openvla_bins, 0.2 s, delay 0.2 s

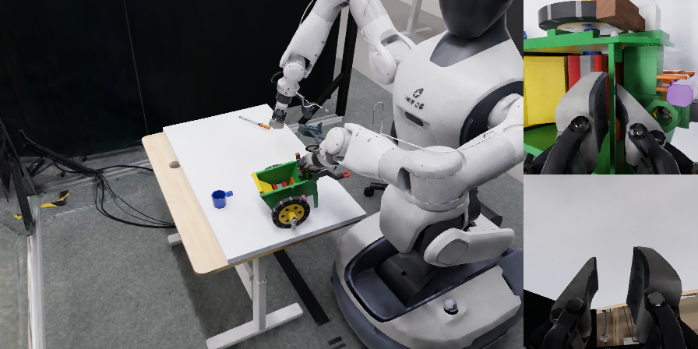R 54 -193 1610, -24 75 61, -8 61 -79, 23. L 124 -12 1324, -44 29 85, 90 11 42, 4. Camera 971, 0 -78 -63

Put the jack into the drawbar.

125 122 144 127 143 138 45 133 131 125 127 140 139 0
